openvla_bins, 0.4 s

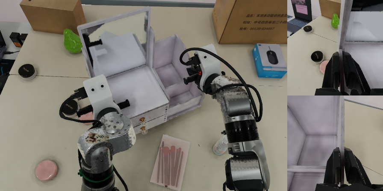R 135 -76 669, -35 -41 84, 91 -35 21, 5. L -117 -7 583, -38 -50 78, 91 -35 22, 5. Camera 668, 0 -51 -86

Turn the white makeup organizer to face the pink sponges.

128 125 122 128 129 130 0 127 124 123 128 128 130 0
